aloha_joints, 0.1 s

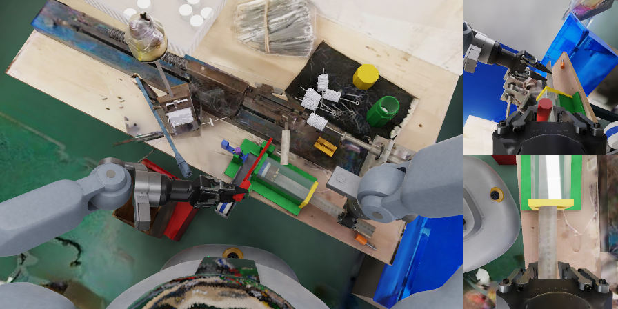R joints -124 -57 36 124 92 -19 13, 248 -272 76, -1 -2 -100, 89 -45 0, 30. L joints 39 -30 39 -106 38 -33 -3, 269 -19 149, 6 -96 -29, -40 24 -88, 26. Camera 116 -6 1044, 27 2 -96, 7 -100 0
[0.687, -0.528, 0.677, -1.849, 0.658, -0.582, -0.046, 0.25, -2.167, -0.990, 0.624, 2.166, 1.601, -0.329, 0.223, 0.29]

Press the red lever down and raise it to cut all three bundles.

[0.695, -0.528, 0.678, -1.842, 0.716, -0.578, -0.082, 0.24, -2.167, -0.990, 0.624, 2.166, 1.601, -0.329, 0.223, 0.14]
